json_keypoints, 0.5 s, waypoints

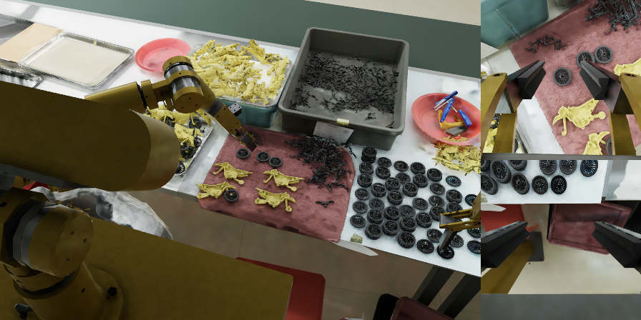R 433 -466 120, 2 0 -100, -1 -100 0, 91. L 670 95 57, 43 -25 -87, -50 -87 0, 53. Camera -142 -165 881, 65 22 -73, 32 -95 0
{"right": {"points": [430.8, -466.3, 240.3, 433.4, -410.7, 120.3, 432.7, -521.7, 120.3]}, "left": {"points": [618.3, 125.5, 160.6, 651.5, 63.6, 56.7, 688.2, 127.2, 56.5]}}

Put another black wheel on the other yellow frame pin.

{"right": {"points": [431.0, -466.3, 240.4, 433.4, -410.9, 120.4, 432.7, -521.9, 120.4]}, "left": {"points": [617.1, 126.7, 123.9, 649.7, 64.0, 19.9, 687.1, 129.0, 19.5]}}
